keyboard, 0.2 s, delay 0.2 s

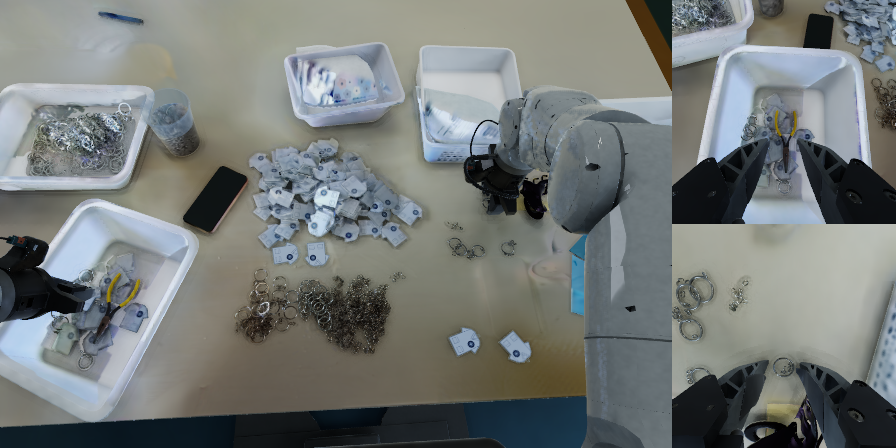R 320 785 429, 1 100 0, -5 0 100, 40. L -418 674 206, 11 93 36, 96 0 -29, 33. Camera 799, 0 90 43, 100 0 0

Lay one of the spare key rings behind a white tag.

R> r1 w1 x1
